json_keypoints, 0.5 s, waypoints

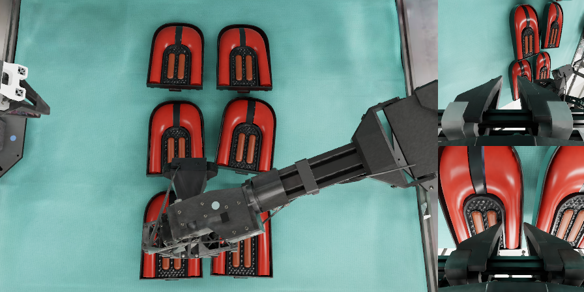R -205 26 64, -16 -2 -99, 2 -100 2, 29. L -2 262 218, 0 -58 -81, 4 -81 58, 20. Camera -192 -10 791, 23 -1 -97, 1 -100 1
{"right": {"points": [-185.8, 28.4, 182.7, -205.7, 50.4, 63.9, -204.7, 1.6, 64.7]}, "left": {"points": [-1.5, 332.1, 315.2, -0.8, 245.8, 229.5, -2.4, 278.2, 206.2]}}

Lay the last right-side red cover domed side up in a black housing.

{"right": {"points": [-184.6, 28.3, 211.9, -205.5, 57.5, 92.8, -203.9, -8.3, 94.6]}, "left": {"points": [-1.3, 332.0, 315.4, -0.7, 245.8, 229.6, -2.3, 278.0, 206.4]}}
